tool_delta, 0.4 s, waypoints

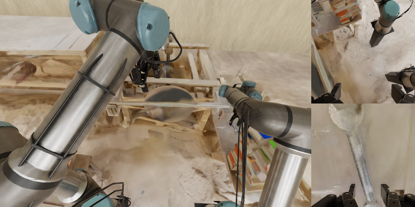R 581 878 617, -4 94 -34, 100 2 -6, 49. L -9 363 434, 21 97 -14, -46 -2 -89, 88. Camera 896, 1 73 68, 100 -1 0

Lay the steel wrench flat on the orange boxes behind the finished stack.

R499499497492499474501 L500500500500500500500
